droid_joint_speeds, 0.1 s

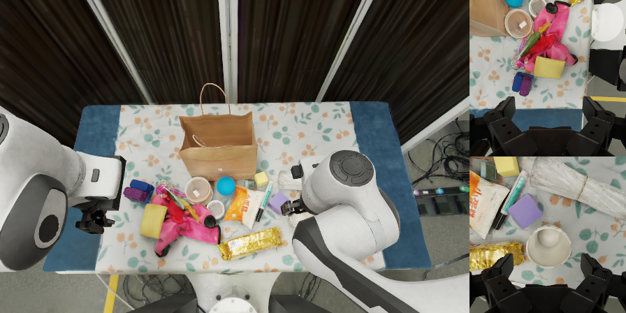R joints 45 -24 -43 -163 -25 141 -31, 349 -204 149, -1 1 -100, 19 -98 -2, 85. L joints 1 -42 0 -154 -1 113 45, 331 252 316, 2 -1 -100, -100 -1 -2, 85. Camera 199 -32 896, 38 3 -92, 1 -100 -3

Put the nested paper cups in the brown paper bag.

[0.01, 0.09, -0.06, -0.03, 0.01, 0.13, -0.03, 0.01, 0.00, 0.00, 0.00, 0.00, 0.00, 0.00, 0.00, 0.00]
